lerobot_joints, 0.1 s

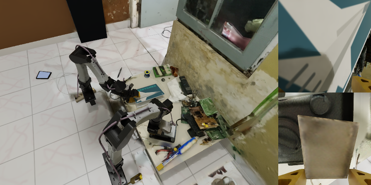R joints 16 101 74 -64 0 60, 299 -224 83, -1 0 -100, -70 -71 1, 40. L joints -47 99 31 34 -17 -102, 312 47 47, 76 -38 -53, 48 -24 85, 55. Camera 55 -517 938, 26 54 -80, 90 -44 0
{"right_j1.pos": 15.9, "right_j2.pos": 100.7, "right_j3.pos": 73.8, "right_j4.pos": -64.1, "right_j5.pos": 0.4, "right_j6.pos": 60.3, "right_grip.pos": 42, "left_j1.pos": -47.3, "left_j2.pos": 99.4, "left_j3.pos": 31.5, "left_j4.pos": 33.5, "left_j5.pos": -16.9, "left_j6.pos": -102.0, "left_grip.pos": 59}

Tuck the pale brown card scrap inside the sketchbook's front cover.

{"right_j1.pos": 17.2, "right_j2.pos": 102.5, "right_j3.pos": 77.3, "right_j4.pos": -65.3, "right_j5.pos": 0.1, "right_j6.pos": 53.6, "right_grip.pos": 38, "left_j1.pos": -47.3, "left_j2.pos": 99.4, "left_j3.pos": 31.5, "left_j4.pos": 33.5, "left_j5.pos": -16.9, "left_j6.pos": -102.0, "left_grip.pos": 58}
